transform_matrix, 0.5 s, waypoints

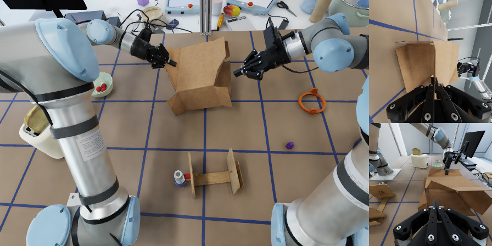R 538 -118 195, 0 82 -57, 100 0 0, 1. L 638 133 146, -19 -89 -41, -2 -42 91, 3. Camera 1 -2 775, 49 10 -87, 6 -100 -8
right matrix: 0.003 1.000 -0.002 0.538 0.570 0.000 0.822 -0.118 0.822 -0.004 -0.570 0.195; gripper: 0.001
left matrix: 0.981 -0.020 -0.192 0.638 -0.182 -0.417 -0.891 0.133 -0.062 0.909 -0.412 0.146; gripper: 0.003

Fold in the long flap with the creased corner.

right matrix: 0.001 1.000 -0.004 0.576 0.571 0.002 0.821 -0.117 0.821 -0.003 -0.571 0.210; gripper: 0.000
left matrix: 0.981 -0.020 -0.192 0.637 -0.183 -0.417 -0.890 0.133 -0.063 0.909 -0.413 0.146; gripper: 0.000
